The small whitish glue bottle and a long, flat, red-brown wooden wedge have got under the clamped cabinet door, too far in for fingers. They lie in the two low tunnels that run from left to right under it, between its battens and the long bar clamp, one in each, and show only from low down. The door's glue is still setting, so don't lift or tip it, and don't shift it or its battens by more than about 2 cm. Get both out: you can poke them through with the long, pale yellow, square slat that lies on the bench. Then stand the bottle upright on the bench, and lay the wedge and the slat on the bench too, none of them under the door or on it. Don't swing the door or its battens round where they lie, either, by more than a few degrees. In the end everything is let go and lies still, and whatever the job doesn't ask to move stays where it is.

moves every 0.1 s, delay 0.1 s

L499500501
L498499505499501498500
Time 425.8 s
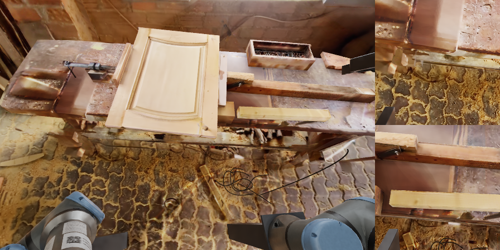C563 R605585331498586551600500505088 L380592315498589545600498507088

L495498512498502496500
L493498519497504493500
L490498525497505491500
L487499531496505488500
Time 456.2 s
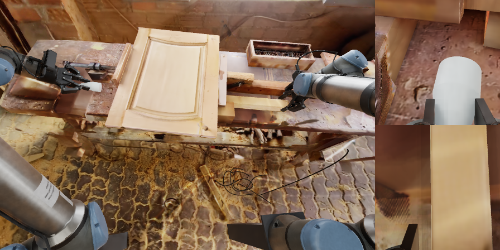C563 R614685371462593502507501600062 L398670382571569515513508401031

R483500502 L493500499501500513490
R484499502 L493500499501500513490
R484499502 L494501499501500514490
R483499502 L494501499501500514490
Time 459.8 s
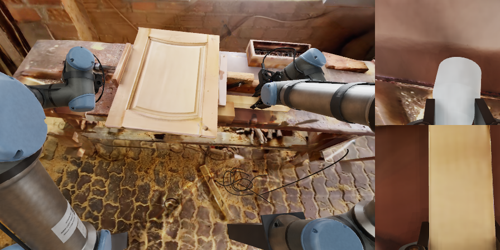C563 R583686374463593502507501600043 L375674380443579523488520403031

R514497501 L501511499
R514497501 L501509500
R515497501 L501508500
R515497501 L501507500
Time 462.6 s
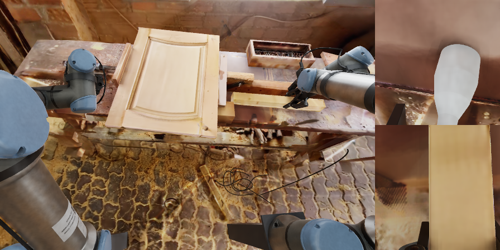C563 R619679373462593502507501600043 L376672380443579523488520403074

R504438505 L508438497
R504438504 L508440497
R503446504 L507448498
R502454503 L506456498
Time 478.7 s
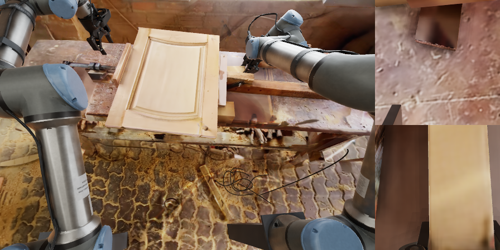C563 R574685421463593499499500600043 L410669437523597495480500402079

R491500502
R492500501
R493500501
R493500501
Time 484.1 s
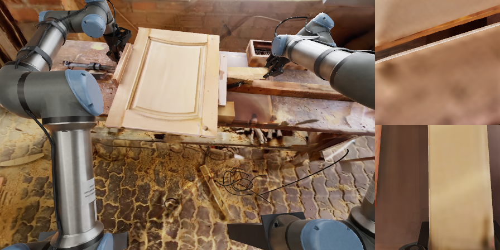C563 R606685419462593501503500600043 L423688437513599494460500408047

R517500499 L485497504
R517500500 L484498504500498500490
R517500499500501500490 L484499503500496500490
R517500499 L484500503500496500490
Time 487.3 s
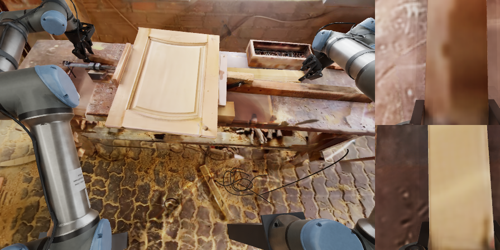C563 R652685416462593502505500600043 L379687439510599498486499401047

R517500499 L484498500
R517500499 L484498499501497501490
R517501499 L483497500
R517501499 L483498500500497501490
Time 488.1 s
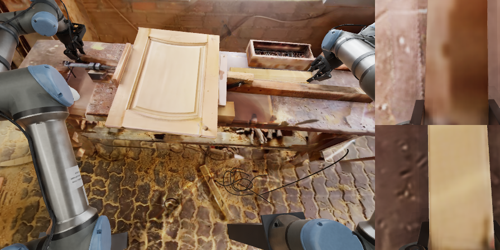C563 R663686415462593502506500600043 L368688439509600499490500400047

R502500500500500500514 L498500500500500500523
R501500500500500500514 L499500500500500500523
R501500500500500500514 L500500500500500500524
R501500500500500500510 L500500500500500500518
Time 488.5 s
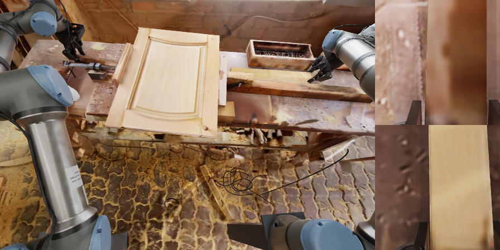C563 R663686415462593502506500600057 L368688439509600499490500400064

L500500500500500500506
hold
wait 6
R501491499 L501491499
R502482499 L502483498
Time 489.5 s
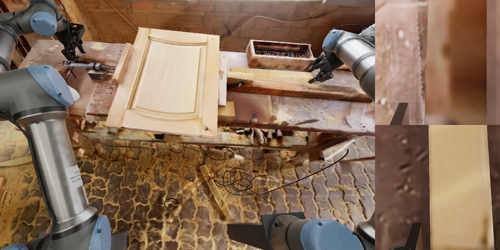C563 R663686415462593502506500600057 L368688439509600499490500400070

R503466500 L505467497
R504455501 L506456497
R505449501 L508450496
R505449500 L508451496
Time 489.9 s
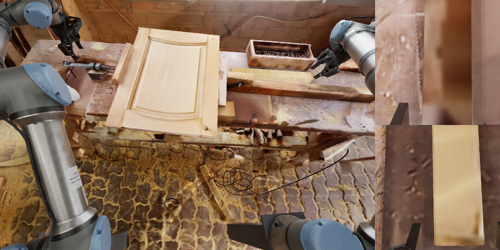C563 R664673415462593501506501600057 L369675437509600498490499400070

R504456500 L507458497
R503462500 L506464498
R502478500 L503479499
R501489501 L502489499
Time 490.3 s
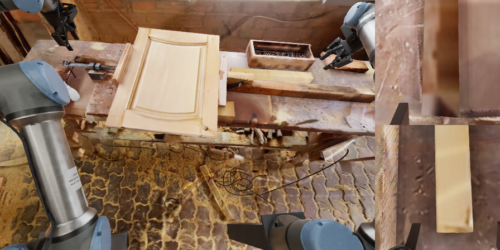C563 R666659415462593502506501600057 L371662436509600499490499400070

R500497500 L501497500
R500498500 L501497500
R500498500 L501497501
R500498500 L501498500
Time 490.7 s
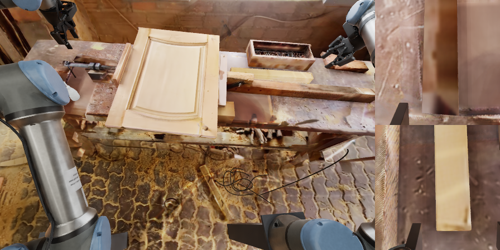C563 R666659415462593502506500600057 L371662436509600499490499400070

hold
hold
hold
hold
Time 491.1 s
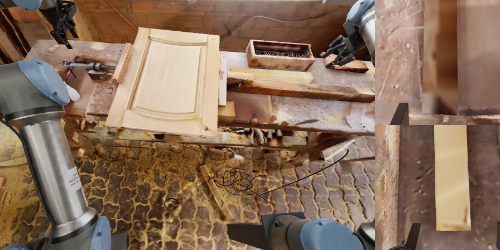C563 R666659415462593502506500600057 L372662436509600499490500400070

hold
hold
hold
hold
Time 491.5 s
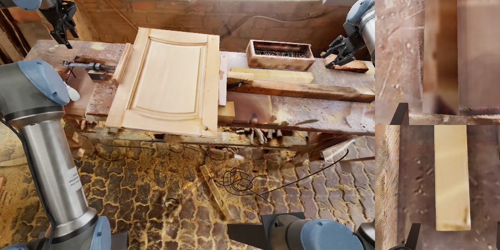C563 R666659415462593502506500600057 L372661436509600499490500400070

hold
hold
hold
hold
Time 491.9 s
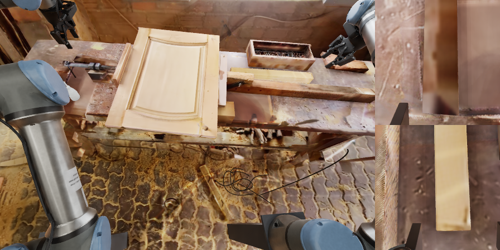C563 R666659415462593502506500600057 L372661436509600499490500400070

hold
hold
hold
hold
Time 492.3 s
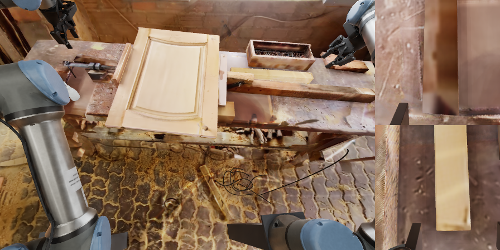C563 R666659415462593502506500600057 L372661436509600499490500400070

done
